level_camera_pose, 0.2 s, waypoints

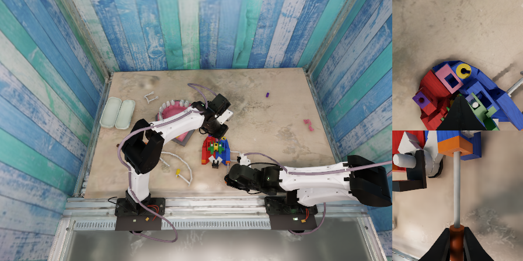R 115 889 282, -46 82 34, 85 52 -12, 12. L 83 832 469, 32 93 18, 74 -13 -66, 0. Camera 924, -2 86 50, 100 2 0
R529722320454582534585552488012 L521708367532593518574487434000

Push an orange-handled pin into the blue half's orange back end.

R529722320454582534585552488007 L520711371522596517581492441000
